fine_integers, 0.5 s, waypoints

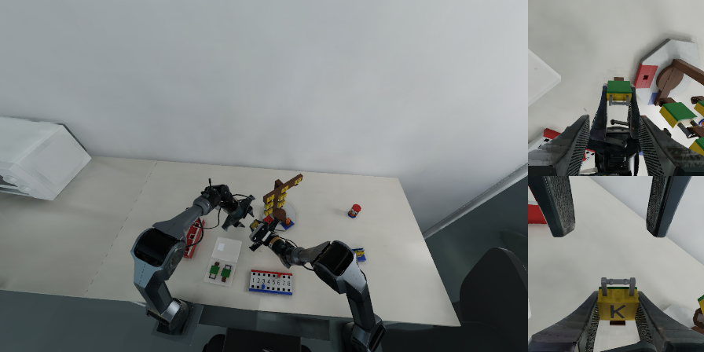R 352 77 67, 67 65 -36, 75 -58 33, 33. L 339 110 138, 9 -39 -92, 75 -58 32, 50. Camera -56 18 917, 63 4 -78, 10 -100 2
35239,7714,6699,-20349,-12985,-16219,3337,33880,11008,13808,24849,11528,-1167,5024

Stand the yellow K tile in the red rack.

35159,7737,6615,-20362,-13050,-16201,2288,33956,10676,13782,24854,11422,-1323,4990
